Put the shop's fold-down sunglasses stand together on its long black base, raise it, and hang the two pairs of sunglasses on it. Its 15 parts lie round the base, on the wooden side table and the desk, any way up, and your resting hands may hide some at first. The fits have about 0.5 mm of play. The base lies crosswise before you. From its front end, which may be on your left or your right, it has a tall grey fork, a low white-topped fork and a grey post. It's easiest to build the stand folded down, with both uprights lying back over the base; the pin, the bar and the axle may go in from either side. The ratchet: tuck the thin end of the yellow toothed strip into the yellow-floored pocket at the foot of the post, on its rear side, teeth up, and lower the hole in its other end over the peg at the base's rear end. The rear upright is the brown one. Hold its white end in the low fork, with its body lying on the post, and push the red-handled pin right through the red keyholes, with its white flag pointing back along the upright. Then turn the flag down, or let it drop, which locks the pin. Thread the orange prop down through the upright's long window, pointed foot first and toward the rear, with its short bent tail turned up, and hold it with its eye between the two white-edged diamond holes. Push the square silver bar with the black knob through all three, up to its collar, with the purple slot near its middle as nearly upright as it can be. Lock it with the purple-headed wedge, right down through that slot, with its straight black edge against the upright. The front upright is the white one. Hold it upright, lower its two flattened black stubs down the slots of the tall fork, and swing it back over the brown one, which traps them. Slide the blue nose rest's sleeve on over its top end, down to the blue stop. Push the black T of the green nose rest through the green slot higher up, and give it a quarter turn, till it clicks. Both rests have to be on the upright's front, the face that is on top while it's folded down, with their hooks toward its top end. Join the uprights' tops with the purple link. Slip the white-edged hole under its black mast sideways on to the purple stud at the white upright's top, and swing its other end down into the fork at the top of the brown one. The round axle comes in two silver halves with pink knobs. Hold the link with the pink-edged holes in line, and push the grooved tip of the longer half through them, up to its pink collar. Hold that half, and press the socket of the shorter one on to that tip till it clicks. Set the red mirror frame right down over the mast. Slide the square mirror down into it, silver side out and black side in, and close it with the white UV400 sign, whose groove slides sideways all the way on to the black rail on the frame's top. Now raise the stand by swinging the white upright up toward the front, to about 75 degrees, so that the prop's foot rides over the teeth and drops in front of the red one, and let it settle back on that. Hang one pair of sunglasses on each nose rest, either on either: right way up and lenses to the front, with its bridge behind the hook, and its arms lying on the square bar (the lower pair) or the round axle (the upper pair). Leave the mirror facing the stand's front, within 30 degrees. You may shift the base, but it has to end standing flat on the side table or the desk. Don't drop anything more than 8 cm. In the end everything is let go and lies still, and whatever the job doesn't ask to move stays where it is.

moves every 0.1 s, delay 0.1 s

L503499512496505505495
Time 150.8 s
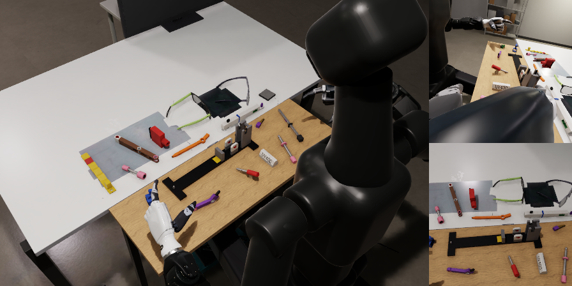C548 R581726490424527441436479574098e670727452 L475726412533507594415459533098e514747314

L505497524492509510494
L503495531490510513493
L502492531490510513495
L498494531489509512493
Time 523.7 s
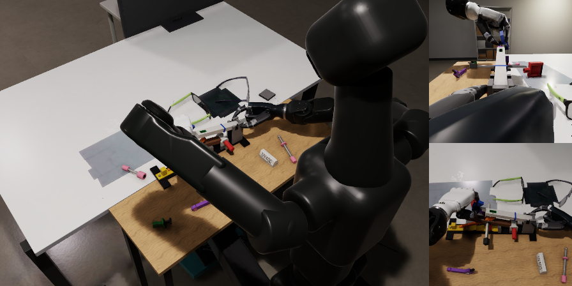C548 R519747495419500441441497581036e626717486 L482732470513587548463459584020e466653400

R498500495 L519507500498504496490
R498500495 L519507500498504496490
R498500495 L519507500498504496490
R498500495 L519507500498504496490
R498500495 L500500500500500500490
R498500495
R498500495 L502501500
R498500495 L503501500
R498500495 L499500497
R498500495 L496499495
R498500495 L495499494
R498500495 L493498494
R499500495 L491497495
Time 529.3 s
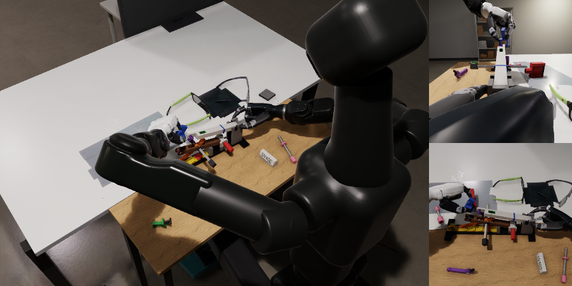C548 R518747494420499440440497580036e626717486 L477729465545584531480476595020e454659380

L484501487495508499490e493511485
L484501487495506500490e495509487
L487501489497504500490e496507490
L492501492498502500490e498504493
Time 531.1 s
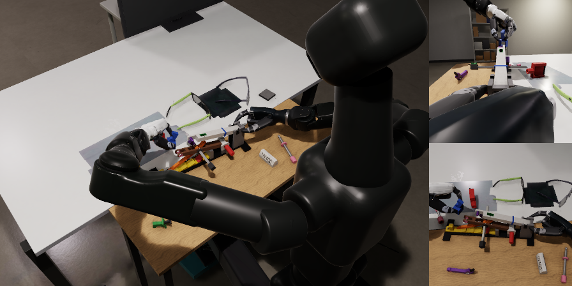C548 R520747489416498446446498584036e630719485 L471729459548586519490483598020e452664374

R506499503501507500490
R506499505501508500490
R506499506501508500490
R507499507501508500490
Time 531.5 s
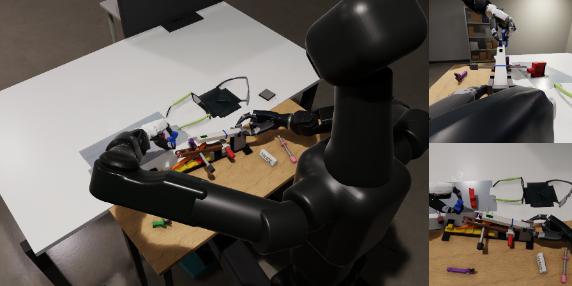C548 R522747486414498450450499586036e632720483 L471729459548586519490483598020e452664374

R507499507501508500490
R507499507501509500490
R506500507501509500490e507508493
R505500511501507500490
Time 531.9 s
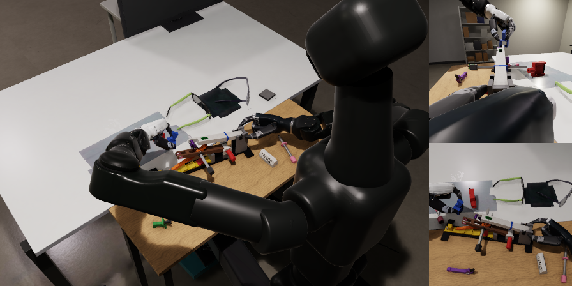C548 R523747483411498454454499589036e633722482 L471729459548586519490483598020e452664374

R504500514501506500490
R504500515502505500490
R504500515502505500490
R504500515502505500490
R504501515502505499490
R503500513501505499490
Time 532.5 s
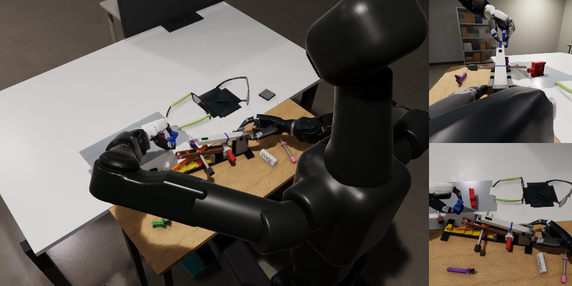C548 R523747482411498454454499589036e634723481 L471729459548586519490483598020e452664374

R502499512501504500490
R502499511502503500490
R502499510502503500490
R502500510
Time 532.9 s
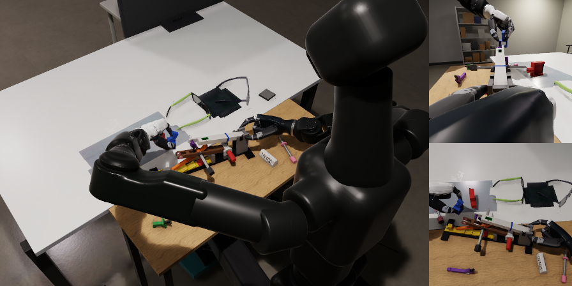C548 R523747483411498455455499589036e634723481 L471729459548586519490483598020e452664374

R502500509
R501500506
R500500502
hold
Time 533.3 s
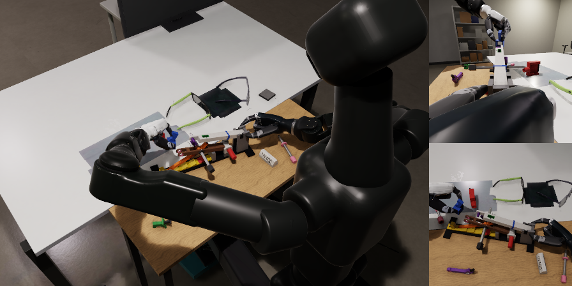C548 R524747485410498457457498590036e634723481 L471729459548586519490483598020e452664374

hold
hold
L508502504502500504490
L515502508504500507490
L517501506503501504490
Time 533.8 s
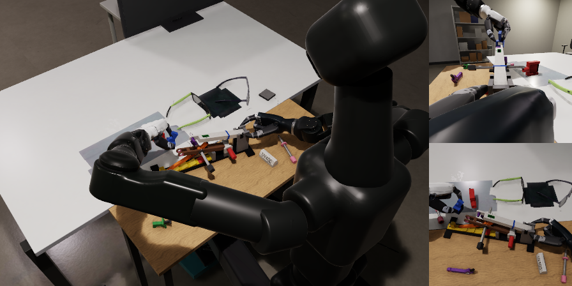C548 R524747485409498458458498591036e634723481 L472730460542588523490480597020e452663375

L517501506502501503490
L515502507501501503490
L516501507501502503490
L514501506
